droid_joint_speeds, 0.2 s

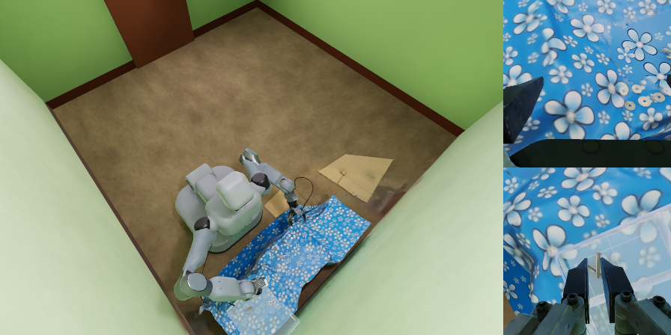R joints -112 -52 52 114 86 -21 -17, 409 -146 109, 11 32 -94, 95 -33 0, 12. L joints 121 -72 -71 -135 -26 29 34, 295 320 108, 77 -26 -59, -29 -96 4, 101. Camera 440 -253 1860, -36 31 -88, 66 76 0

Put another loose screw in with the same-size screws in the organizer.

[-0.16, -0.20, 0.31, 0.18, 0.55, -0.18, 0.56, 0.88, 0.00, 0.00, 0.00, 0.00, 0.00, 0.00, 0.00, 0.00]
